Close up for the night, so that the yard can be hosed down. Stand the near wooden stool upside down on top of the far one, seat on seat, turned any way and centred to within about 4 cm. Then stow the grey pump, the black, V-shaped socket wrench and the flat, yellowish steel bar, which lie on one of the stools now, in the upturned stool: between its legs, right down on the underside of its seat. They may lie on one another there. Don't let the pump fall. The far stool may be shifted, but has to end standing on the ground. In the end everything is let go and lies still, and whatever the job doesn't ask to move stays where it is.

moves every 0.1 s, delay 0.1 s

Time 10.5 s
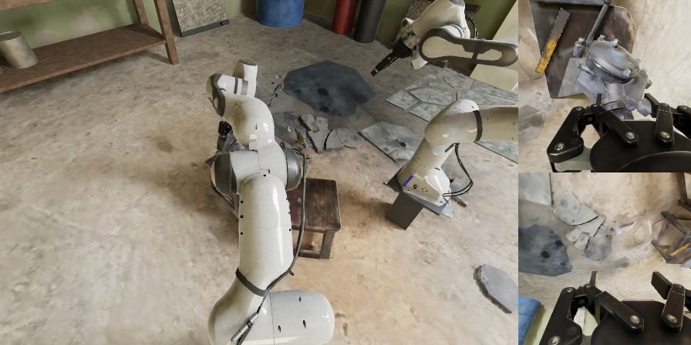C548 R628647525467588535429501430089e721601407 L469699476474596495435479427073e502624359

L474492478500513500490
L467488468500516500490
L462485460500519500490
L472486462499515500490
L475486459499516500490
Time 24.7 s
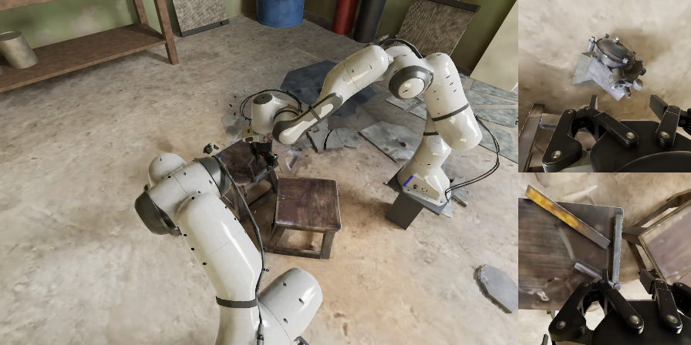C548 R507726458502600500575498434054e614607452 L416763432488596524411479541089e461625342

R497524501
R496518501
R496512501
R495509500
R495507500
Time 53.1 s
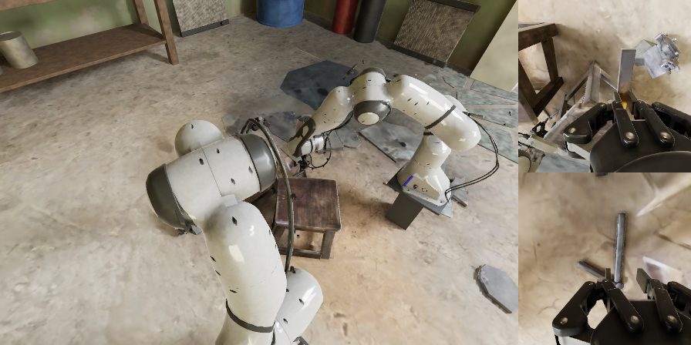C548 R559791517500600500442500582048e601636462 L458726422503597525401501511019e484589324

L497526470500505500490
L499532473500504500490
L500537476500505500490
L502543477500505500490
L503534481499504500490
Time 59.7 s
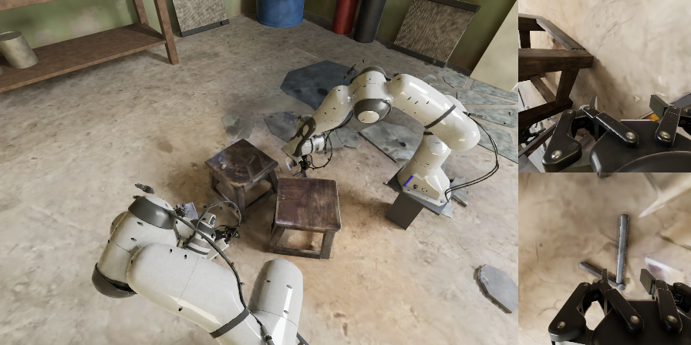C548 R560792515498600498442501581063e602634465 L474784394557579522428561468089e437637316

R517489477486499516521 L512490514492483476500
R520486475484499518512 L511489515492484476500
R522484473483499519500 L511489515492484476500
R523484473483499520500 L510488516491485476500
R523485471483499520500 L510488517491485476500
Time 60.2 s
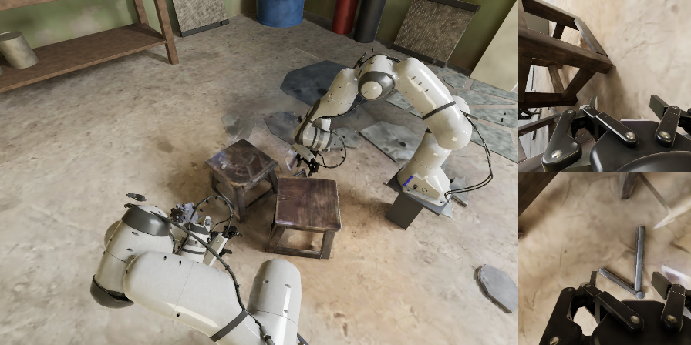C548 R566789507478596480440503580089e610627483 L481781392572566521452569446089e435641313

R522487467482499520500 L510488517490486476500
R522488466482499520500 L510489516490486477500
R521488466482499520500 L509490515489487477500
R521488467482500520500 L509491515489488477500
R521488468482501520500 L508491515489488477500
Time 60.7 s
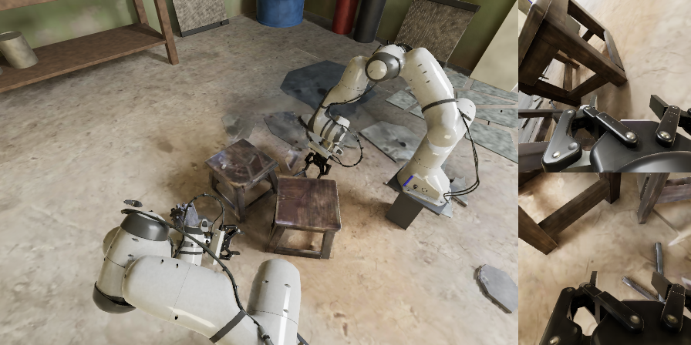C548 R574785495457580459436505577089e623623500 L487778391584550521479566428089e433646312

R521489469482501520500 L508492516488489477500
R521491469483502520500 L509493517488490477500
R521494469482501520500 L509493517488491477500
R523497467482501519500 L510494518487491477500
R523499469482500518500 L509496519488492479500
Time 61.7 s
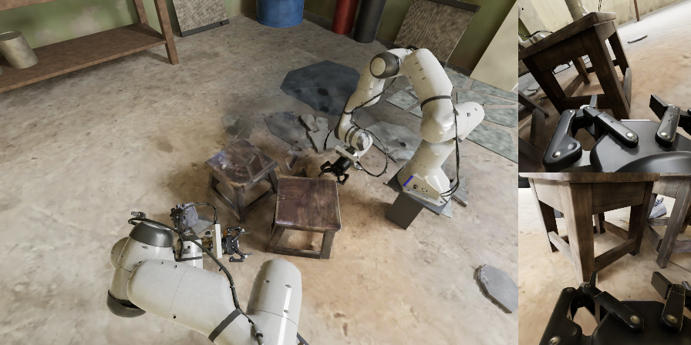C548 R587775475429533438434501576089e641634519 L498774390596517521514534407089e434659314

R510508490492498505500 L497497518499496491500e506513512
R511509491493499504500 L497497518500496492500e507512513
R512510492493499504500 L498498517500496493500
R513510492493499504500 L498497518500496493500
R513510492493499504500 L498496518500496493500
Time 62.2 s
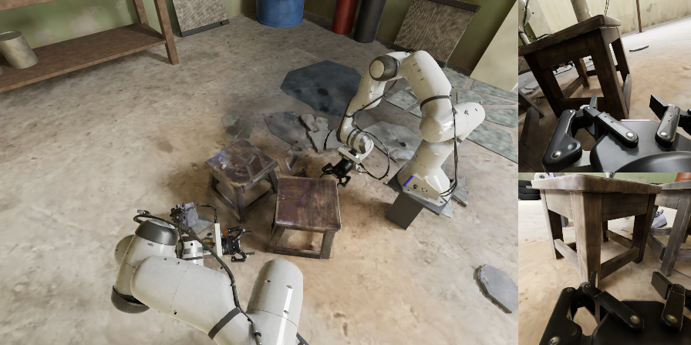C548 R588773472427524435434500575089e642638521 L500773391597512520517526405089e435662317

R511510494494500502500 L496497517502496494500
R510511497495500501500 L495498517503496495500
R508511498495499499500 L494498517504496496500e504509507
R508511499496499499500 L494498517505496497500e504508507
R508511499496499498500 L494498517505496497500
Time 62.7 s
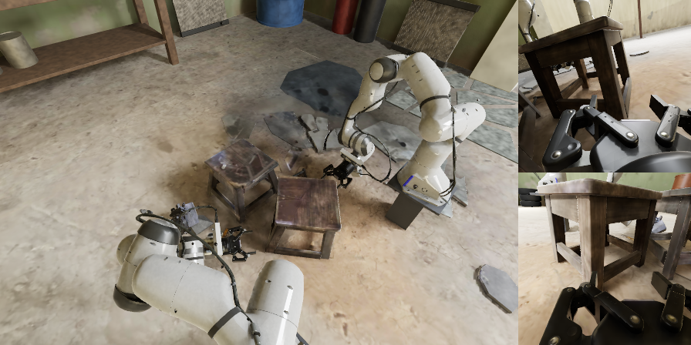C548 R589773470426519435434499575089e644641523 L501773391598509520518522404089e435663318

R508511499496499498500 L494498517506496498500
R507510499496499498500 L494499513506497498500
R504508499497499498500 L496501508505498499500
R501505499 L498501504503498499500
R499502499
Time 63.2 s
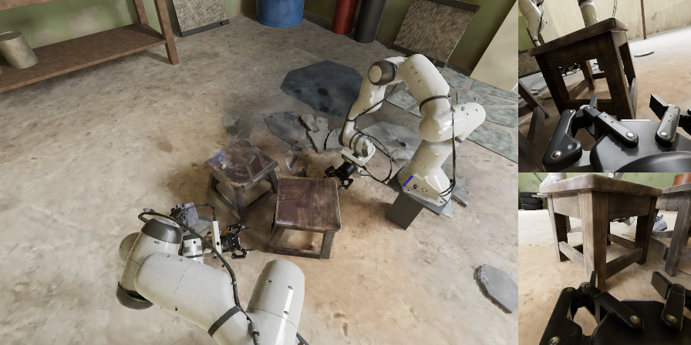C548 R591775470426518435434502575089e644644524 L499772395597506523521524405089e436664319

R499499499
R499498499
R500498500
R501497501
R501497502
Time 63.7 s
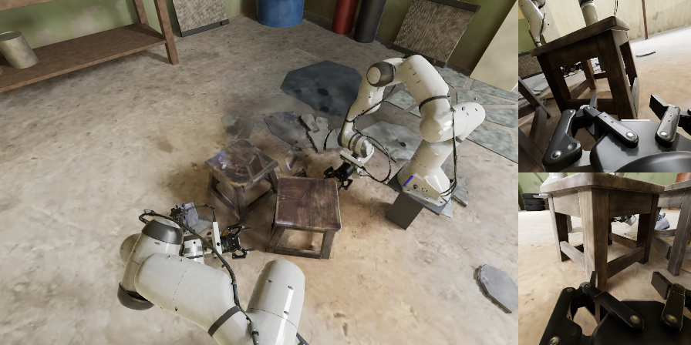C548 R591777469427518434433503574089e643645523 L499773395597505524522526406089e436665319

R501497502
R500497501
R500497501
R500497500
R500497499
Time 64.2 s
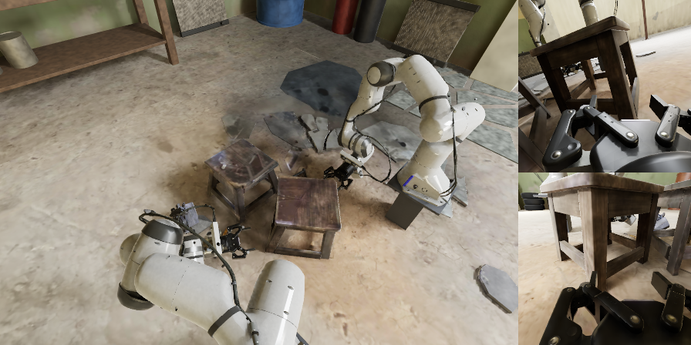C548 R591776470427518434433503574089e643645523 L499773395597505524522526406089e436665319

R501498499
R501498499
hold
hold
L501498499
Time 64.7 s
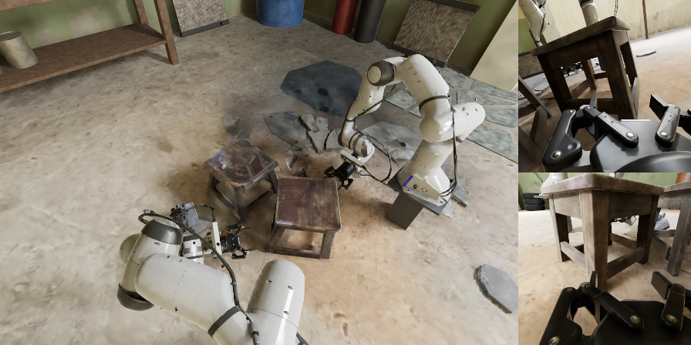C548 R591776470428518434433503574089e643644523 L499773395597505525522526406089e436665319

R505498491496500506500 L507497499494501494500
R510496483492500511500 L512496500490501490500
R512497482491501512500 L512498501490501489500
R513502481491502513500 L514503502490501489500
R510505483492502513500 L513507503490501490500e511518516
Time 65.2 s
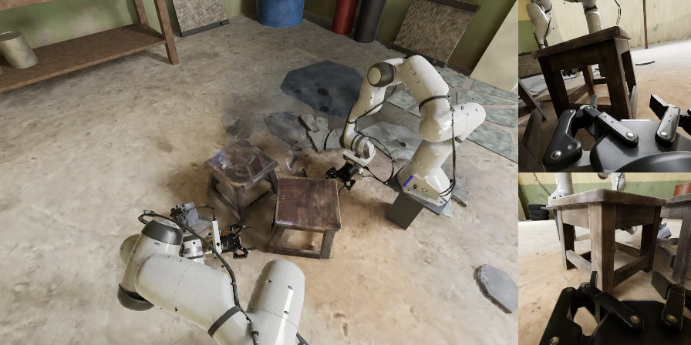C548 R593772466427509432432504573089e644647524 L501769394597499524523518404089e436666319

R508507484493501512500 L512509505490501491500e513518519
R505507487495501511500 L511511505491502493500
R503508491497500508500 L508511506494502495500
R501508492498500507500 L507510506495502496500
R500507492498500506500 L506510505495501496500e511512515
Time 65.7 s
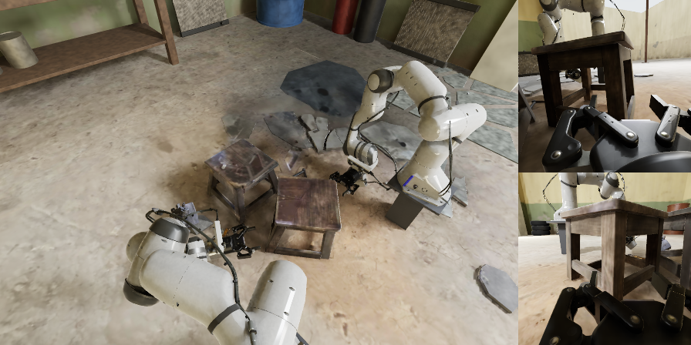C548 R596771460426496433433503574089e648656526 L505769395597492523524507403089e439668323

R499506491498500506500 L507510504495501496500e511511516
R499505490497500507500 L508510504495502496500
R498506490498500506500 L509510504496502497500
R498507492499501505500 L506510504497502498500
R498507495499501504500 L504511503497501499500
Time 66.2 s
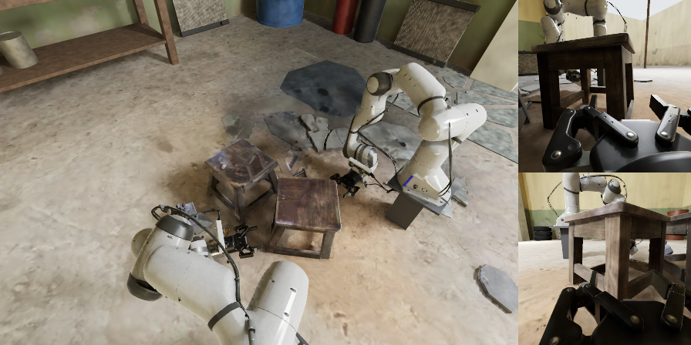C548 R597771458426491433432503574089e648659526 L507768395597488523524502403089e440669326

R498507497500501504500 L502511502
R498507499500501504500 L501511502
R498507499500501504500 L501510502
R498506499500500503500 L502510502
R499506498 L502509502
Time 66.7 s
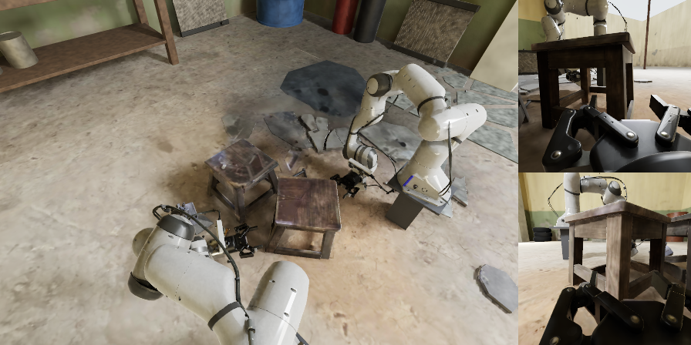C548 R596771457426489433433502574089e648661526 L507769396597488523523501403089e441670326

R499505498 L502507502
R499503499 L501504501
hold
hold
hold
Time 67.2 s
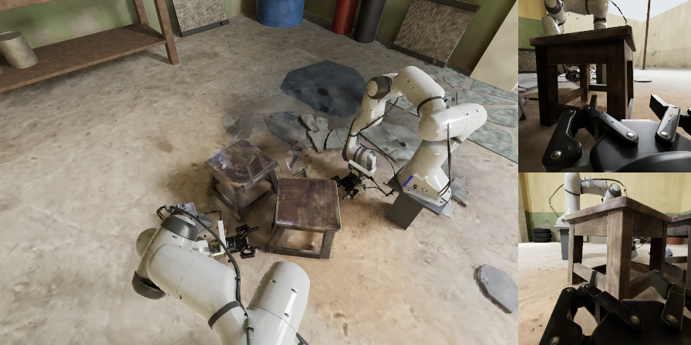C548 R596773457426488433433501574089e649664526 L508771396597488523523499403089e442672327

R501498500
R501498500
R501498500
R501498500
R501498500
R501498500
R501498500
R495497495 L508498501
R489495489 L516498503
R481494481 L528497507
R474495475 L538497510
R470498473 L543498512e513493521
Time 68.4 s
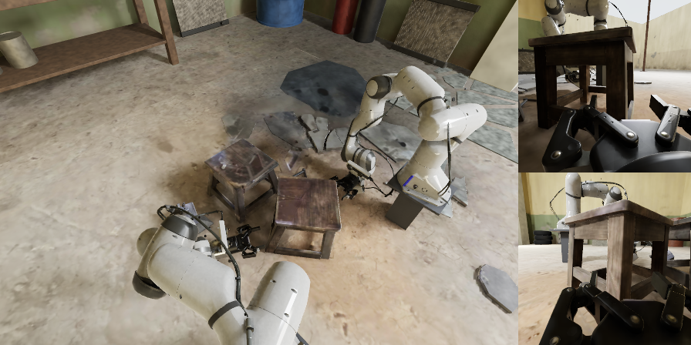C548 R593770454427485433432500574089e648664526 L511770397596486523523498403089e443672328

R469500472503501498500 L544498511e514492523
R474503476503501497500 L538500508502500503500
R479504480503501497500 L530500505502501504500
R485506486503501497500 L520499503502500504500
R489506490502501497500 L513498503502500503500
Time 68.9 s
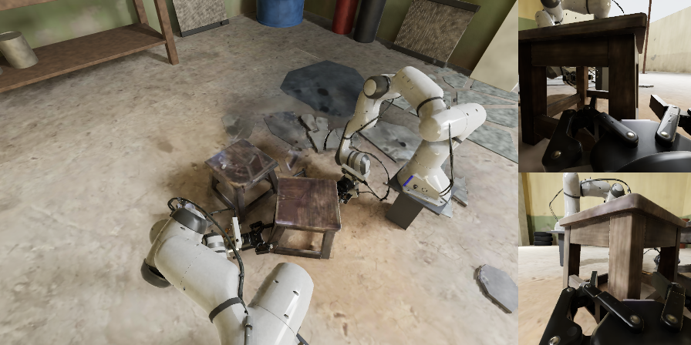C548 R584768445428485433432500573089e644663524 L525769400596485522522497403089e447672334

R492507493502502497500 L509498502502499503500e506488510
R493507494502502497500 L508499501502499503500e506488511
R493508495502502497500e489499494 L508500500502500504500
R493508495503501497500e488499494 L508500498503501504500
R494508495503501497500 L506500497503501504500
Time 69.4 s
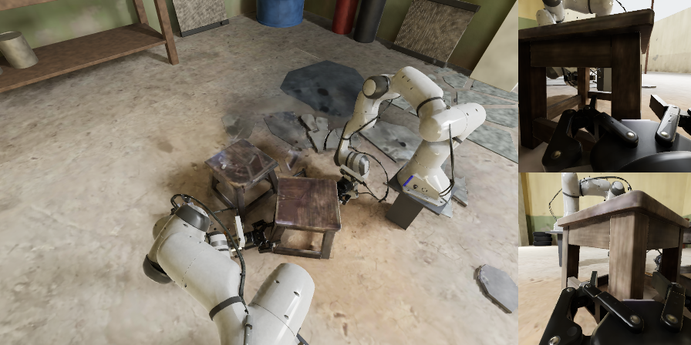C548 R582767444427485433432501574089e643663524 L527769402596485524524497403089e448671336

R495508496502501498500 L504500497502501503500
R496507497502501498460 L503501496502501503460
R496507498502501498460 L503501496502501503460
R496507498502501498460 L503501496502501503460
R497507498502501498460 L503500497501501503460
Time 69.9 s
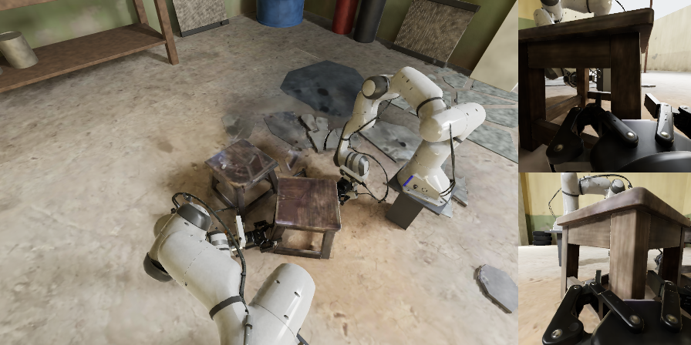C548 R582768443427485433432500574072e642663523 L528769402596486523523498403070e448670337

R498505498502500498460 L503500498501500502460
R501504497501500499460 L502501499500500502460
R501504497501500499460 L501501501501500501460
R501504497501500499460 L501500501501500501460
R501504497 L501500500501500500460
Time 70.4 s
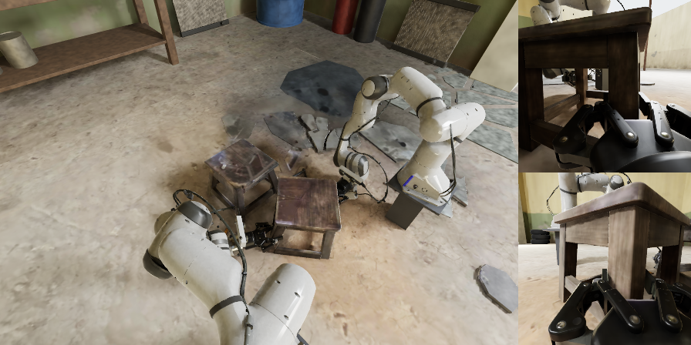C548 R581768443426486434433500574059e641663523 L528769401597487522522499403053e449668338

R501504497 L501500500
R501504497 L501500501
R501504497 L501500500
R501504497 L501500500
R501496497 L501493500
R501488497 L501485500
R501477497 L501474500
R501467498 L501464500e497465501
R501460498 L501457500e496463500
R500453498498499502490 L500452501502500497490
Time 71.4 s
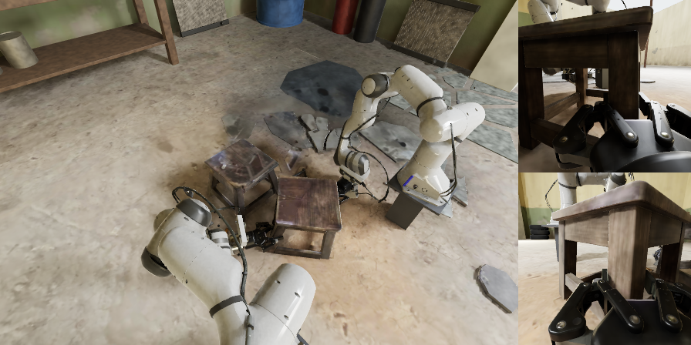C548 R581769443426491434433500575059e640660522 L528768401597490523523499403053e449666338

R498454499496500503490 L498455502501500496490
R497455499494500504490 L497458502501500494490
R497459499493500504490 L497463502500500493490
R498463499493500504490 L497467502500500493490
R498464500493500504490 L497468503500500493490
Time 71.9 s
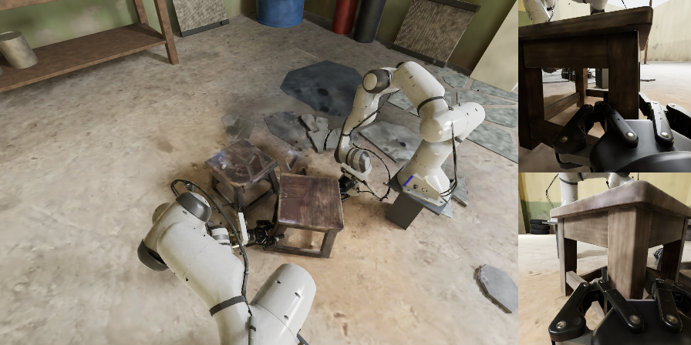C548 R582766443426495433433498574059e640654522 L529764400597494523523501403053e448659339

R497464500493500504490 L497469503500500493490
R497465501493500505490 L496470504500500493490
R497471501493500504490 L496474504500500494490
R498480501495500503490 L498482504499499495490
R500490501497500502490 L500490504499499496490
